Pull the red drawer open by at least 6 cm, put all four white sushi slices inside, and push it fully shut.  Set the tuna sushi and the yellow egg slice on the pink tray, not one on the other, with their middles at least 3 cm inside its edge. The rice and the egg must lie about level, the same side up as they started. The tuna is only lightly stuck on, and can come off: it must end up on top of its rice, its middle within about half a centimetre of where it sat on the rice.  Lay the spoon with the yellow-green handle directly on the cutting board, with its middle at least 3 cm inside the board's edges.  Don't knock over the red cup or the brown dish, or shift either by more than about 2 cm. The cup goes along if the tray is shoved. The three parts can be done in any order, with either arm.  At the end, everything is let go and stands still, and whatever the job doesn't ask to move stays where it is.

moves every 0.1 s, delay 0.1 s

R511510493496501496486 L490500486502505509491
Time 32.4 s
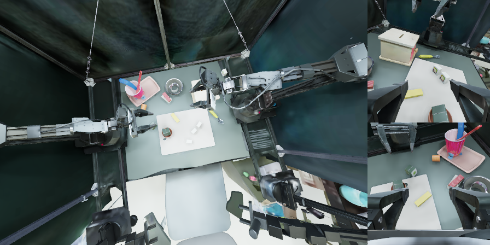C581 R506616298415553499495490401061 L461632277595523522472526593061

R521521486492502493486 L480501472504510517491
R537533482487508487491 L475499466505515527495
R546540481483513483500 L475497468505516532500
R551545482483517480500 L476495473505515536500
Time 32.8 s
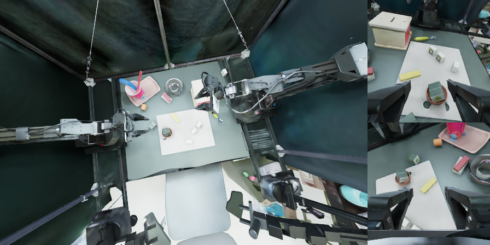C581 R515625294422562497486478404047 L453634269588545513479515597053

R553547484484520478500 L477495475505515537500
R554548484487522477500 L478494480506514535500
R555548485491523477500 L479494484505513533500
R555548488498522478500 L488494491503508520500
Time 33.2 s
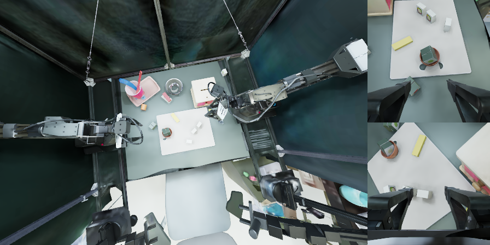C581 R533641287441581500453465419047 L444634261561579503492502600053

R555550491504521478500 L497494496502503508500
R550547496511515481500 L503494498
R544542499515510484500 L505494498
R534533503515505488500 L505493499
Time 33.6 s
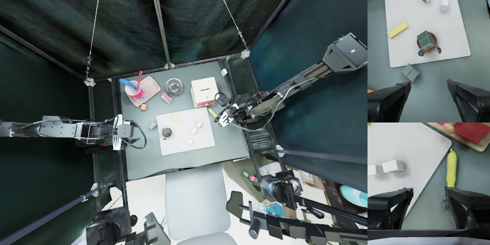C581 R551658283465592514427482434047 L441634259550586503497499600053

R526526506514502490500 L505493499
R514514506509501494500 L503495499
R507506505506500497500 L502498499
R503502504503500499500
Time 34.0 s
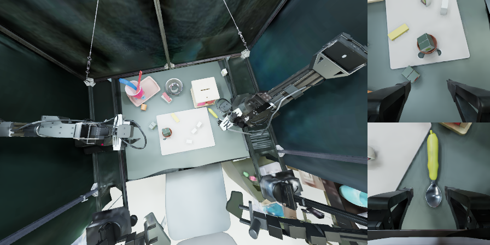C581 R559666283475593526424498435047 L442633259551586503497499600053

R502501503
R501501503
R502501503
R501500503
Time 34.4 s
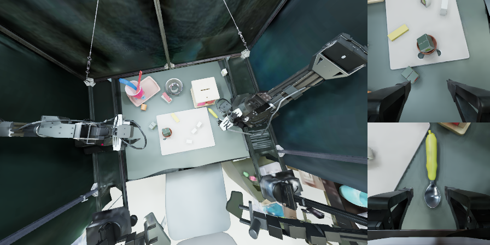C581 R559666283475593527424499435047 L442633259551586503497499600053

hold
hold
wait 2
R491504514500501500500
R481507529501503500500
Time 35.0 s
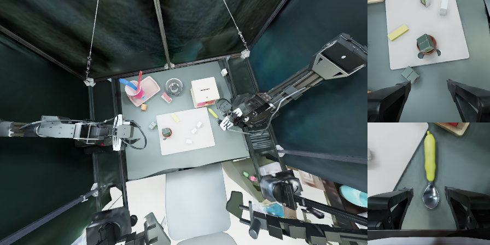C581 R559667284475593528424500435047 L442633259551586503497499600053

R480514529500502500500
R483519521500500500500
R491522509
R496521503
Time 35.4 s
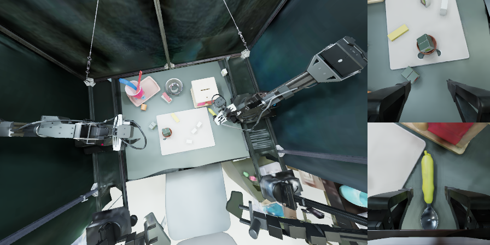C581 R554672292476593529424500436047 L442633259551586503497499600053

R499517501
R499514501
R499508501
R500500500
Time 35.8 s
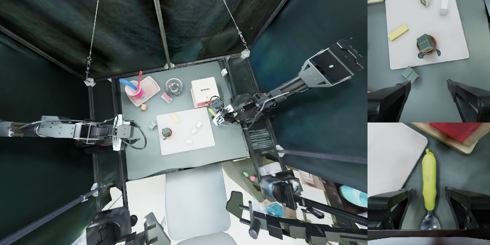C581 R553677292475592529424500435047 L442633259551586503497499600053

R500500500500500500500
hold
hold
R501501501500501499492
R501501501500501499492
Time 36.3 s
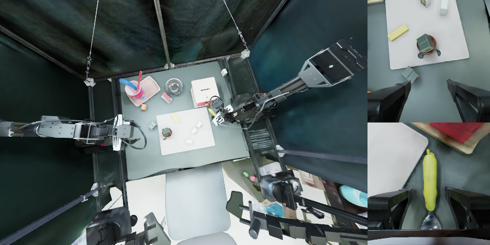C581 R553677292475592529424500435045 L442633259551586503497499600053

R500500500500500500463
R501500500500500500467
R501500500500500500480
R501501501500500500487
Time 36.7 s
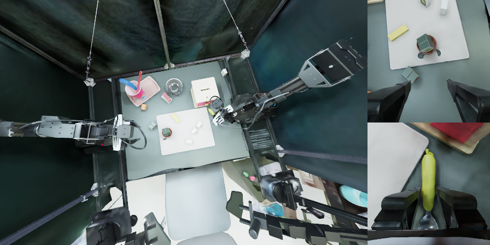C581 R552677292475592529424500435020 L442633259551586503497499600053

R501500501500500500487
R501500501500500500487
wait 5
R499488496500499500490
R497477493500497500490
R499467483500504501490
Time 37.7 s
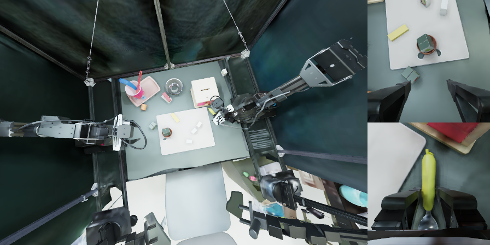C581 R554675293476592530425501434020 L442633259551586503497499600053

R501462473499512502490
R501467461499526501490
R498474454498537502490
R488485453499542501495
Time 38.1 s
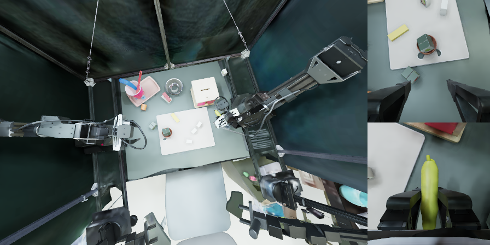C581 R555665284483592534412501452008 L442633259551586503497499600053

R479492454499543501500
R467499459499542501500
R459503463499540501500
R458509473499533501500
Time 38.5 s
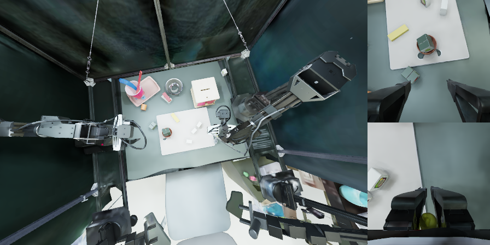C581 R548664270502592539400501503004 L442633259551586503497499600053

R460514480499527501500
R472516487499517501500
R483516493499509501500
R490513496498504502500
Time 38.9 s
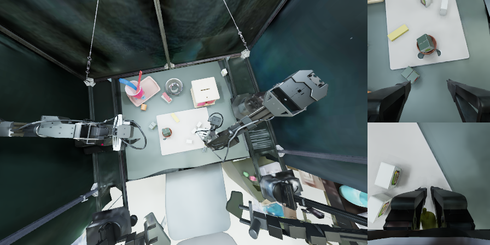C581 R538671264514592537405502531004 L442633259551586503497499600053

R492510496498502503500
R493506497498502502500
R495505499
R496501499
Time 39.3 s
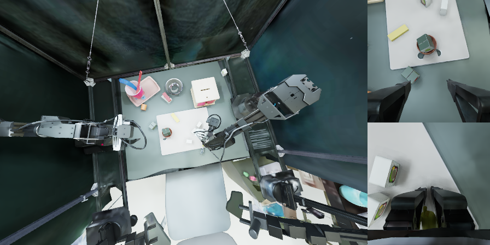C581 R537675263514592536406502533004 L442633259551586503497499600053

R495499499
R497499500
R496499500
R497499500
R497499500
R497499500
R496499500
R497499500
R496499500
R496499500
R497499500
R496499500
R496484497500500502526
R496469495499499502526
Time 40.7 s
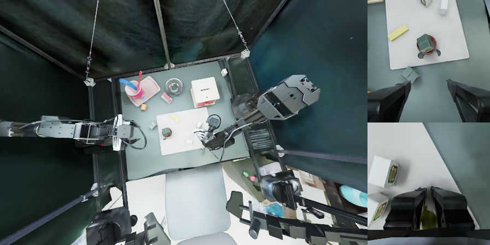C581 R537675263514592536406502533009 L442633259551586503497499600053

R509469492493495504532
R523475489486490507519
R529484489485489507510
R527488489487490506500
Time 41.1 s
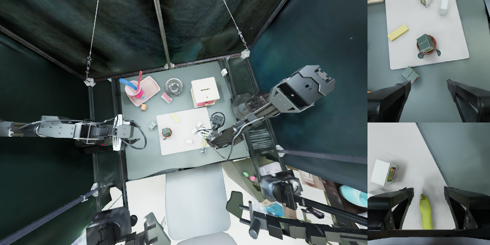C581 R541668262509595529404500529046 L442633259551586503497499600053

R516493493493494503500
R508495495496496502500
R502496496498498501500
R501495496
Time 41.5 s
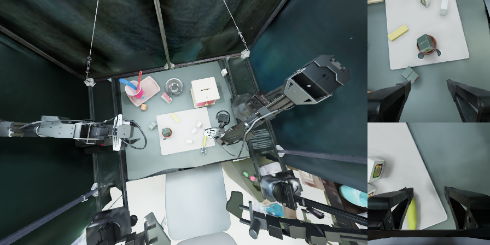C581 R546667261505598521403499524046 L442633259551586503497499600053

R500495496
R501496496
R501496497
R500497498
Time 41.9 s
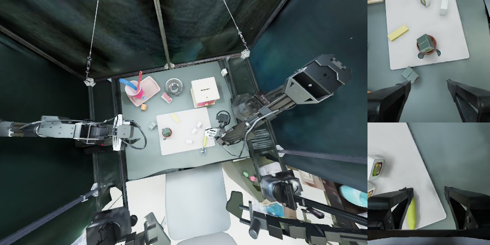C581 R546666260504598521403499523046 L442633259551586503497499600053

hold
hold
hold
R493491493501499500500
R486482484501497500500
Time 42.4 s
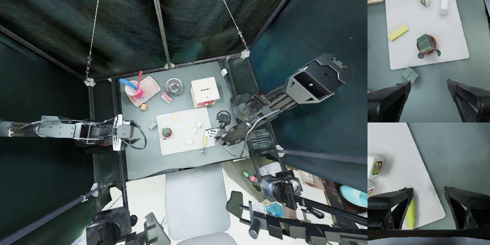C581 R546665260504598520402499522046 L442633259551586503497499600053

R474494473
R466511466
R469522471
R476526478
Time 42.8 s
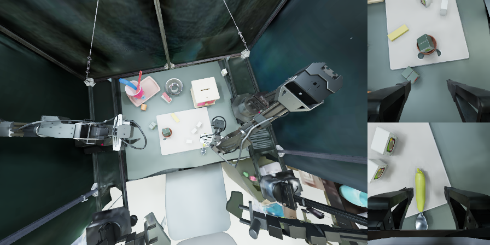C581 R538665251503598521402499520046 L442633259551586503497499600053

R487525487
R493524493
R497519497
R498516499
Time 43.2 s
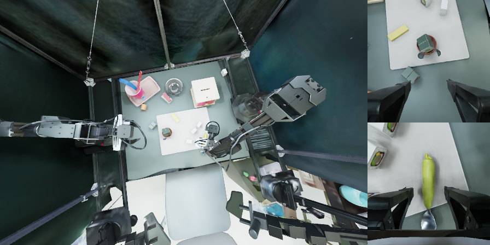C581 R534672247503598521402499519046 L442633259551586503497499600053

R499510500
R500507502
R501505502
R502505502
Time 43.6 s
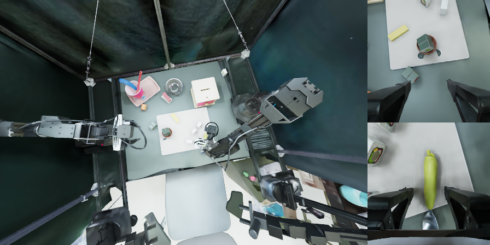C581 R533674246503598521402499519046 L442633259551586503497499600053

R501505503
R501505502
R501503502
hold
hold
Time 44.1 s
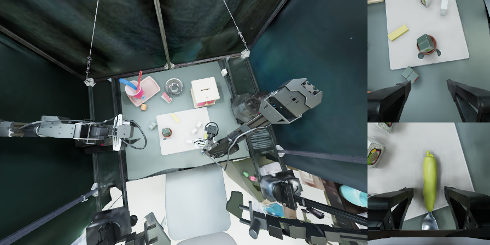C581 R533675246503598521402499519046 L442633259551586503497499600053

hold
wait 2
R500500500500500500460
R500500500500501500460
R500500500500500500474
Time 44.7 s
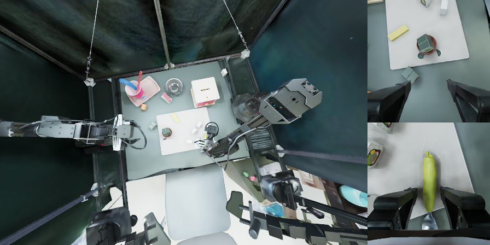C581 R533676246503598521402499520026 L442633259551586503497499600053

R499500501500500500488
R500500501500500500488
R500500501500500500488
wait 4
R497489500
R495479500500501500490
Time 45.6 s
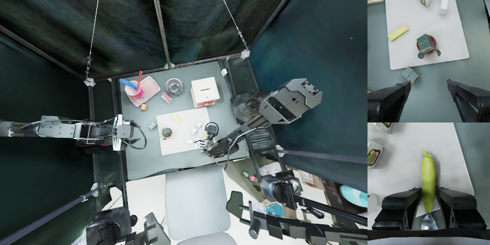C581 R534676246504598522402499520019 L442633259551586503497499600053

R494469509499504500490
R492461516498506501490
R496471531498509502490
R502484541498510502490
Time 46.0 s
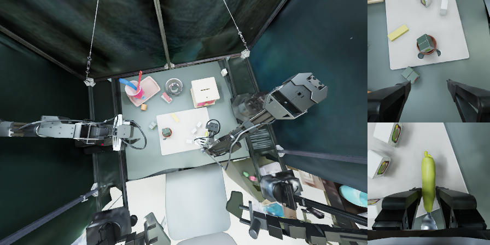C581 R533668251506597522403500524019 L442633259551586503497499600053

R507500537499509501490
R506509529499506501490
R504515515499503501490
R501516506
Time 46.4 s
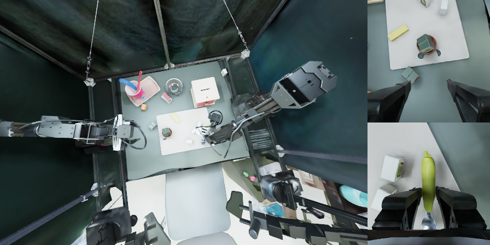C581 R536669263507598521405500532019 L442633259551586503497499600053

R499514501
R498513501
R499510501
R499508501
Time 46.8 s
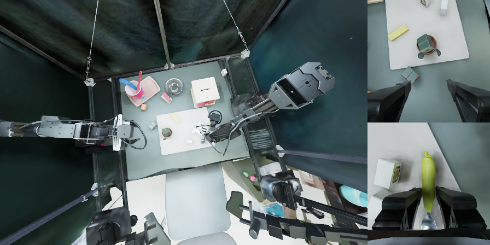C581 R536673263506598520405499532019 L442633259551586503497499600053

R499505501
R499503501
R499502501
R499501502
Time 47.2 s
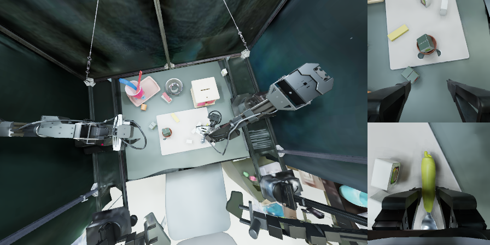C581 R536675263506598520405499532019 L442633259551586503497499600053

R499501501
hold
hold
R499500502
R498500500
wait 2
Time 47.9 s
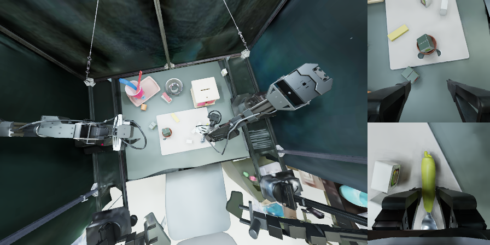C581 R536675264506598520406499533019 L442633259551586503497499600053

R499499499500500500516
R499499500500500500516
R499499499500500500513
R498499499
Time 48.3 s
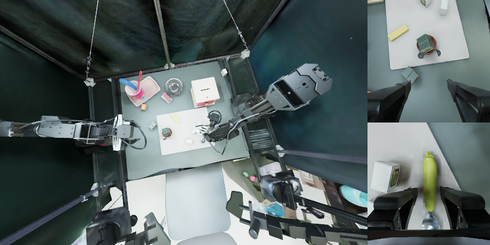C581 R536675264507598520406500533033 L442633259551586503497499600053

hold
hold
hold
R498483500
R496466499
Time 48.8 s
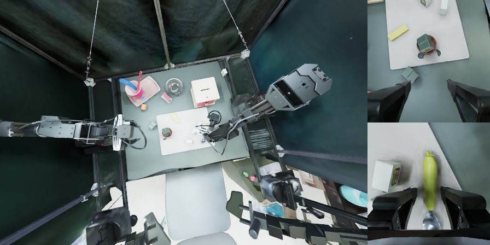C581 R536674264507598521406500533034 L442633259551586503497499600053

R498457512503494500500
R500458525506488499500
R504468545512480498516
R505476557516474499516
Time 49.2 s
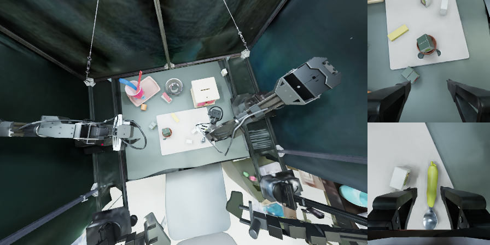C581 R536663269507596527403500524038 L442633259551586503497499600053

R507483563517473499509
R508487563517474500500
R506491551513480501500
R504493538509485501500
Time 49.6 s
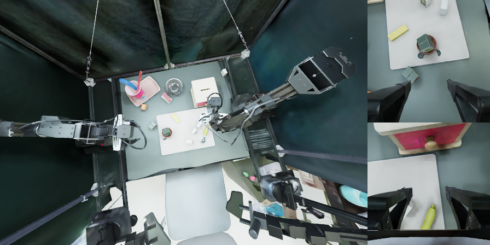C581 R537657289496589545400500492050 L442633259551586503497499600053

R504497522505492501500
R503498511502496501500
R502500505
R502501503
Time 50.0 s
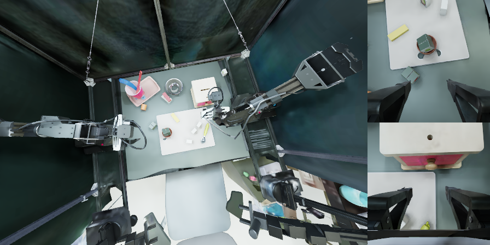C581 R538655296491587549401499483050 L442633259551586503497499600053

R501501503
R502500502
hold
hold
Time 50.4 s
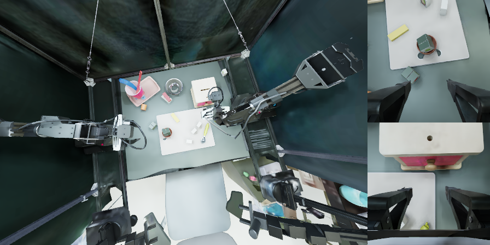C581 R538655296490587549402499482050 L442633259551586503497499600053

hold
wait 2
R499506513
R498512526500500499500
R497517527500499499500
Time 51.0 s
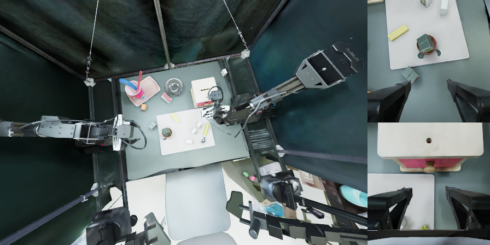C581 R539656299490587549402499481050 L442633259551586503497499600053

R497518521500498500500
R498519512
R499518509
R499515506
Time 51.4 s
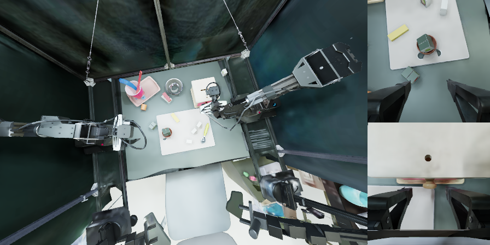C581 R537662306489587549402499479050 L442633259551586503497499600053

R499513505
R500509503
R501505501
R501503500
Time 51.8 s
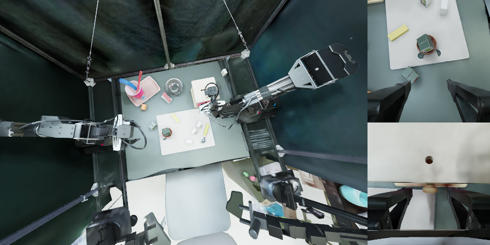C581 R537665307488587549402499478050 L442633259551586503497499600053

R501503500
R501503500
R501503500
R501502500
hold
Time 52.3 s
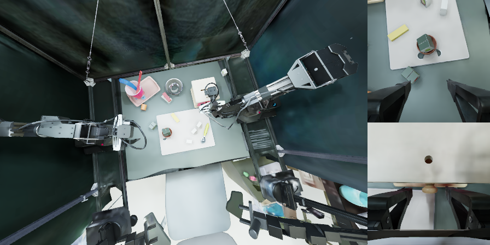C581 R537665307489587549402499479050 L442633259551586503497499600053

hold
R501501500500499500460
R500500500500499500460
R500500500500500500472
